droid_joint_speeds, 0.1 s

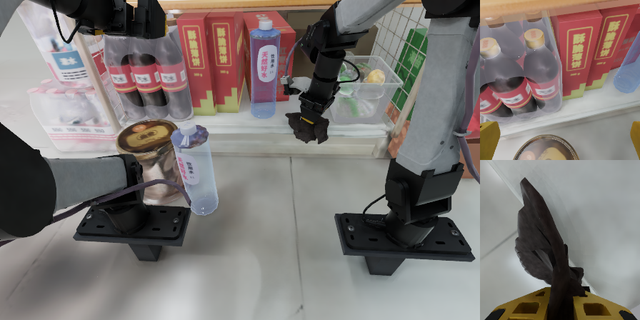R joints 19 103 66 -43 0 -36, 334 -136 36, 17 6 -98, 81 -57 10, 11. L joints 14 41 58 -50 23 14, 235 246 295, 85 -18 -50, -21 -98 0, 93. Camera -264 5 410, 74 8 -67, 8 -100 -4

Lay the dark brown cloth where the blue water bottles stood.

[0.02, -0.04, -0.06, 0.11, 0.04, 0.71, 1.00, 0.00, 0.00, 0.00, 0.00, 0.00, 0.00, 0.00]
